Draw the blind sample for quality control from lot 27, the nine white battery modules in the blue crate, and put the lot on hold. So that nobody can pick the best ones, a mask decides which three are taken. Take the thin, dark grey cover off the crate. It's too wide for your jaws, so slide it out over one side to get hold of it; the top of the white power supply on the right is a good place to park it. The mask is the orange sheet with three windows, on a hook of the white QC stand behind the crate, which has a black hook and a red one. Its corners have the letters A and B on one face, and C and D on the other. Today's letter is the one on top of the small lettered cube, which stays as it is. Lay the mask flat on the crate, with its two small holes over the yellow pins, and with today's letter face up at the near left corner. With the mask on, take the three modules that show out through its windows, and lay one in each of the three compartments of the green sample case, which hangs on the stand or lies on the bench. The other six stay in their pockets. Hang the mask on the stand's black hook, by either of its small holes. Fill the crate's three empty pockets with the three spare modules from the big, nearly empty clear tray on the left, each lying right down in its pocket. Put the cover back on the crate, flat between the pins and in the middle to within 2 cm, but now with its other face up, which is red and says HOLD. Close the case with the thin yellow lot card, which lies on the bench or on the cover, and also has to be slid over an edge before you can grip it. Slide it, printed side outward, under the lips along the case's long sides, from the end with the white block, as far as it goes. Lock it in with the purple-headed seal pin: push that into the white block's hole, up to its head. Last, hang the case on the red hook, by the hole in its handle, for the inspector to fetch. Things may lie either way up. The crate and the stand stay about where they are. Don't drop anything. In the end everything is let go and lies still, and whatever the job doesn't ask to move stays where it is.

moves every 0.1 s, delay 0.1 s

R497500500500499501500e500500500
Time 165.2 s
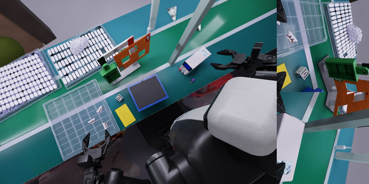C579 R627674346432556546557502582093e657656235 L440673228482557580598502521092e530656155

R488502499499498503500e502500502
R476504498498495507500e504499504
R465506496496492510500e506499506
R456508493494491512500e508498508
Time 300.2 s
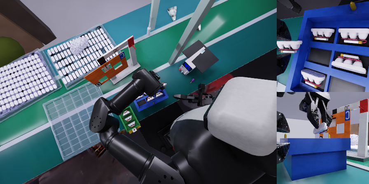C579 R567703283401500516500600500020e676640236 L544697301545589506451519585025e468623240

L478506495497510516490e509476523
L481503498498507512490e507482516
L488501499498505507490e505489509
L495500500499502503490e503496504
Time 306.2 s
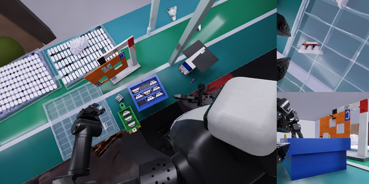C579 R567703283401500516500600500020e676640236 L425719260502597526417488554041e453612178

hold
L502500501
L501500501
hold
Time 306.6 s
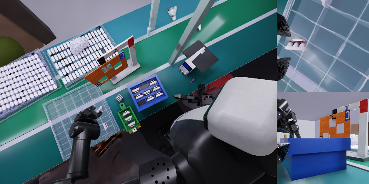C579 R567703283401500516500600500020e676640236 L422719257500597524416487553041e454612176

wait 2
L500506500500502500500
L501512500500503500500
L502515498500503500500
L502514498
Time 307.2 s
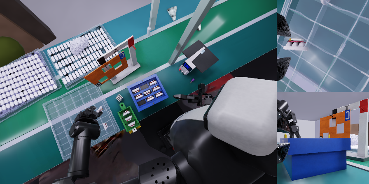C579 R567703283401500516500600500020e676640236 L422722257501597525418487555041e454613177

L501512499
L501511500
L501511500
L500508499
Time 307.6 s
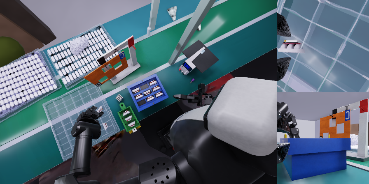C579 R567703283401500516500600500020e676640236 L422726257501597525418486556041e454615178

L500505499
L500503500
L500502500
L501501500500500500460
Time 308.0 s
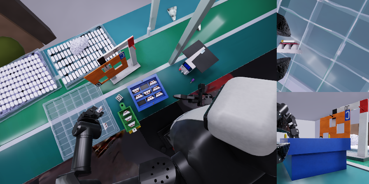C579 R567703283401500516500600500020e676640236 L422727257501597525418487556041e454616179

L500501499500500500460
L500501499500500500468
L500501499500500500474
L500501499500500500474
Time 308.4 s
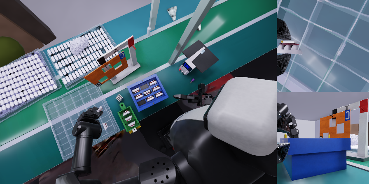C579 R567703283401500516500600500020e676640236 L422728257501597525418487556027e454616179

L500501500500500500474
L500494500
L500488500
L500484500
L499485501
L499485501
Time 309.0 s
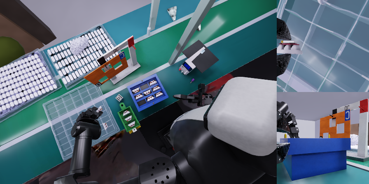C579 R567703283401500516500600500020e676640236 L423724257501597525418487556027e454614177

L499484501
L499483501
L499485501
L500491501
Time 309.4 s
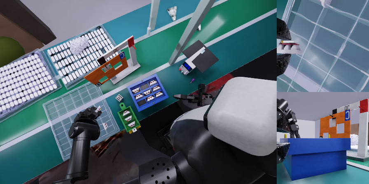C579 R567703283401500516500600500020e676640236 L422718257501597525418487556027e454611176

L500496500
hold
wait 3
L512496513501501498490e499502505
L545488545504504494490e497508517
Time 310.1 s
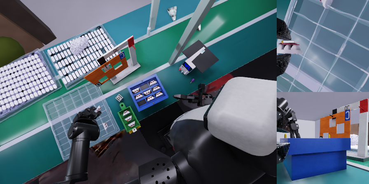C579 R567703283401500516500600500020e676640236 L423716257501597525418487556027e453610177

L587475580507509489490e495513533
L618459593507515486490e494513547
L622449578505518489490e494506551
L604451553503517493490e496500546
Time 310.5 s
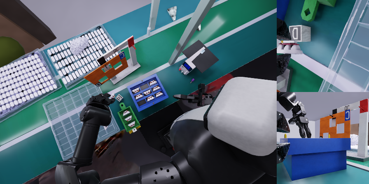C579 R567703283401500516500600500020e676640236 L457705284519594529424495565027e452614188

L568467527502513497490e498497531
L528486510501506499490e499498513
L506498501
hold
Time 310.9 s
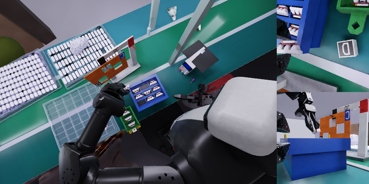C579 R567703283401500516500600500020e676640236 L480694295528592528434497575027e451614200

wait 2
L509502504500501501490e501502508
L532507512499504503490e503506527
L560510519499509505490e508508550
L575510519498514508490e514507564
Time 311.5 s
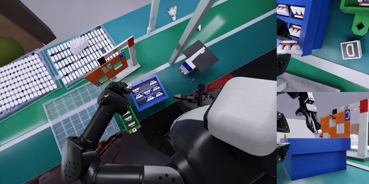C579 R567703283401500516500600500020e676640236 L487696298525593527436495576027e452615206

L571509512498516512490e519502567
L556505506500515513490e520498558
L534502501500511510490e515497537
L514501500500505504490e507498516
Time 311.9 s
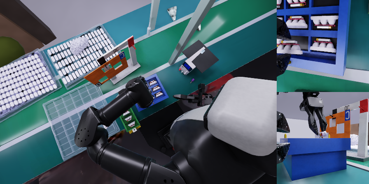C579 R567703283401500516500600500020e676640236 L511699302515597521452488587027e458616228

L503500501
hold
hold
hold
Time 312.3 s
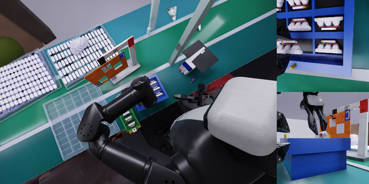C579 R567703283401500516500600500020e676640236 L514699302513597521455487588027e460615232

hold
L499506500
L499512500
L499516499
L500516499
L501516499
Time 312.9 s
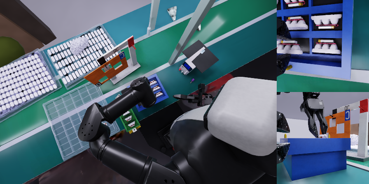C579 R567703283401500516500600500020e676640236 L513704302513597521455487588027e460617231

L502511499
L501509499
L501508501e501498503
L501507500e501497503
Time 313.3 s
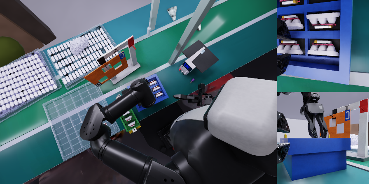C579 R567703283401500516500600500020e676640236 L513708302513597521454487588027e460618231

L501504500
L501502500500500500514
L502501500500500500507
L502501500500500500505
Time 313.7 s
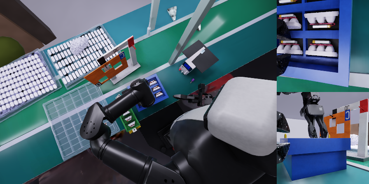C579 R567703283401500516500600500020e676640236 L513709302513597521454487588030e460618232

L503501498
L503501498
L503501498
L503495498
L503489498
L502485500
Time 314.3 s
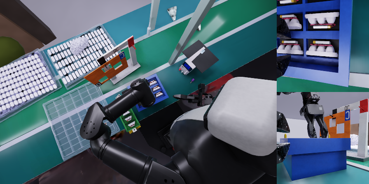C579 R567703283401500516500600500020e676640236 L513708301513597521454487588032e460617232

L499485502
L499485501500500500510
L499484501500500500510
L500483502501500500508e497485503
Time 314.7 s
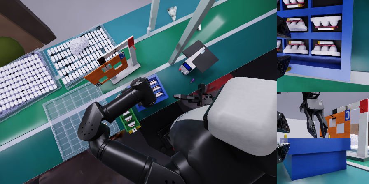C579 R567703283401500516500600500020e676640236 L513703301513597520454488588036e460615232

L499485502e497485503
L497491503
L498497501
hold
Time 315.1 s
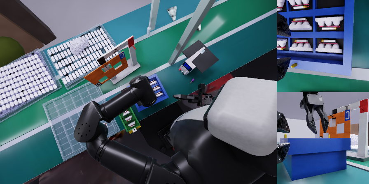C579 R567703283401500516500600500020e676640236 L513698302513597521454487588041e459611233

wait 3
L498500499500498499500e498501497
L492501494500492496500e494504486
L483502488500484492500e489507471
L473502482500478490500e485509457
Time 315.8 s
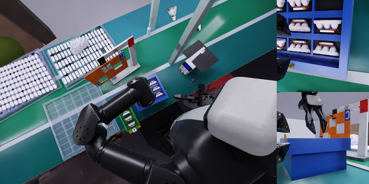C579 R567703283401500516500600500020e676640236 L511699300515596522447489584041e457612228

L464501477499474490500e485508449
L458499473499471492500e488504445
L455496472499471494500e491500445
L456495472499474496500e494496450
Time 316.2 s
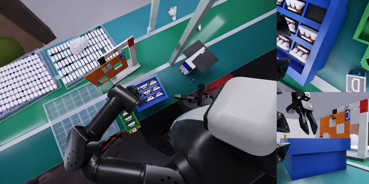C579 R567703283401500516500600500020e676640236 L497699290518595527419499559041e452614210

L463495476499480498500e497494460
L477496484500488499500e499496475
L491498495500495500500e500498490
hold
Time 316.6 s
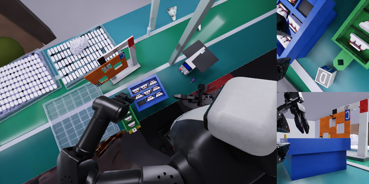C579 R567703283401500516500600500020e676640236 L485697281514594530408501538041e451612196

hold
hold
hold
L490507493498495500500e500499494
L462524471493481500500e500495479
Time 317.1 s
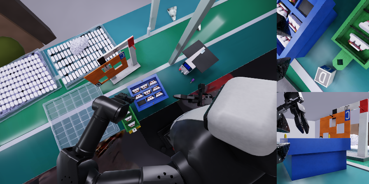C579 R567703283401500516500600500020e676640236 L485697281513595530407501537041e451612194

L425543438486464502500e502490462
L398553402480452506500e505485451
L433533430486469504500e504490468
L438526419486470506500e505488471
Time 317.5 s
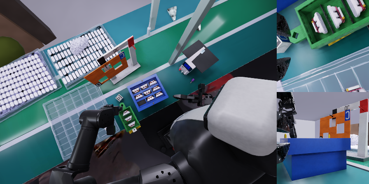C579 R567703283401500516500600500020e676640236 L457712257498599515400500490041e452608182

L435521406485465508500e507486469
L438517405484470509500e507486472
L476506457493487503500e503494489
L496501492
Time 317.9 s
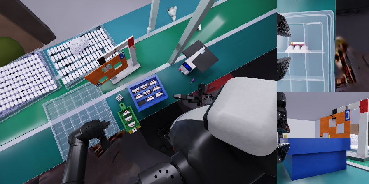C579 R567703283401500516500600500020e676640236 L436719226487599494412486455041e454604172

hold
hold
hold
L501506500500501500500
L501512500500503500500
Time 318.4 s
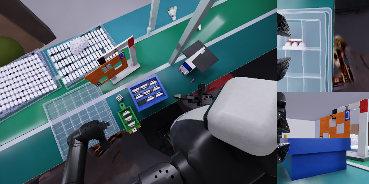C579 R567703283401500516500600500020e676640236 L435719225487599493413486454041e454604172

L502514499500503500500
L502512499
L501511500
L501511500
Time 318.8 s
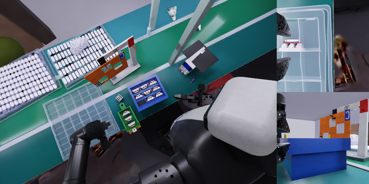C579 R567703283401500516500600500020e676640236 L435724225487599494411486456041e454606173

L501511500
L501508499
L501505499
L500502499
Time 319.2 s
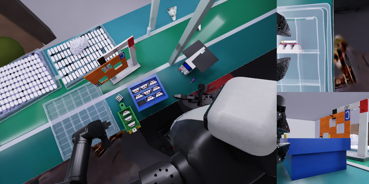C579 R567703283401500516500600500020e676640236 L435727225487599494411486456041e453607174

hold
L500501500500501500460
L500501500500501500460
L501501500500500500468
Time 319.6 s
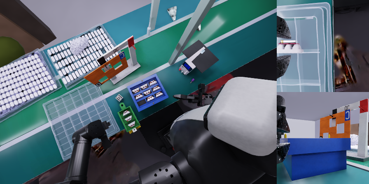C579 R567703283401500516500600500020e676640236 L435727225487599494411486456029e453607174

L501501500500500500475
L501501500500500500475
L501501500500500500475
L501495500
L501489500
L499484500
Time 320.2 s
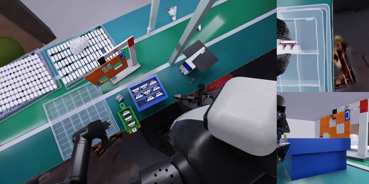C579 R567703283401500516500600500020e676640236 L436727225488599494411486456026e453607174

L497484500
L498485500
L498484501
L498484501
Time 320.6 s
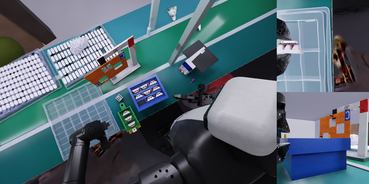C579 R567703283401500516500600500020e676640236 L436721225488599494411486456026e454604172

L498485501
L498491500
L498496500
hold
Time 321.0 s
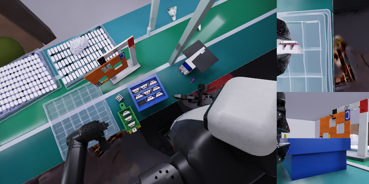C579 R567703283401500516500600500020e676640236 L436717225487599494411486456026e454603171

hold
L512498516502506497490e498502506
L548491554507521491490e494508521
L590479591512538485490e490512540
L614463597513550484490e488510554
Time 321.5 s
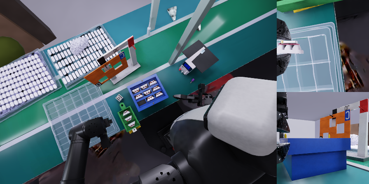C579 R567703283401500516500600500020e676640236 L448714238495600501404496474026e453604176

L610454574510553489490e490502559
L586457544506547495490e494495553
L551471521503531499490e497493536
L519487508502513500490e499496515
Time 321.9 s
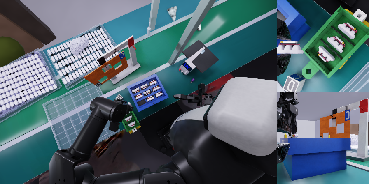C579 R567703283401500516500600500020e676640236 L486699263514599509408509539026e449605196

L504497501500503500490
hold
hold
hold
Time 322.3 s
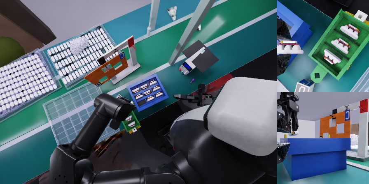C579 R567703283401500516500600500020e676640236 L489697264514599509411509545026e449604200

hold
L507501504500504500490e500500507
L524503512500515500490e502498528
L541504517499528501490e505493553
L548504515498537504490e512486569
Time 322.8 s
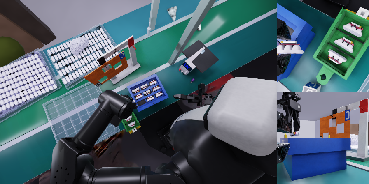C579 R567703283401500516500600500020e676640236 L494697267515599506418509557026e450603207

L539504509496539508490e519479571
L524503502495534510490e522477561
L510501499496522508490e517482539
L503501498498509504490e508491516
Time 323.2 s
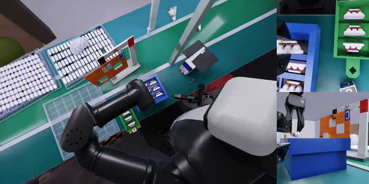C579 R567703283401500516500600500020e676640236 L507699271505600496452506588026e456597231

hold
hold
hold
hold
